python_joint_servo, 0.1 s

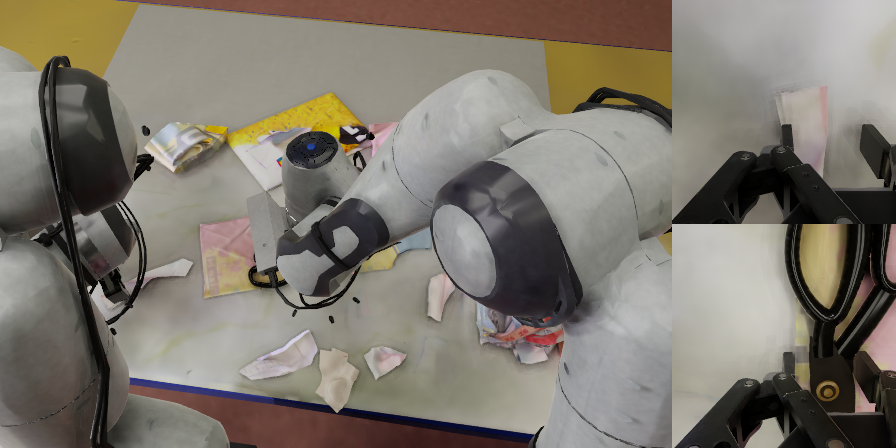R joints 21 25 17 -133 -18 157 123, 394 94 15, 0 0 -100, 94 33 0, 49. L joints -3 10 30 -160 -24 168 101, 308 438 19, -1 0 -100, 80 61 -1, 52. Camera -75 -4 968, 50 7 -86, 14 -99 0
right.servo_j([0.363, 0.439, 0.300, -2.323, -0.318, 2.734, 2.147])
right.gripper.move(0.049)
left.servo_j([-0.059, 0.170, 0.519, -2.800, -0.419, 2.936, 1.768])
left.gripper.move(0.052)

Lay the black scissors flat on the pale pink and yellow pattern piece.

right.servo_j([0.364, 0.447, 0.299, -2.311, -0.329, 2.729, 2.154])
right.gripper.move(0.048)
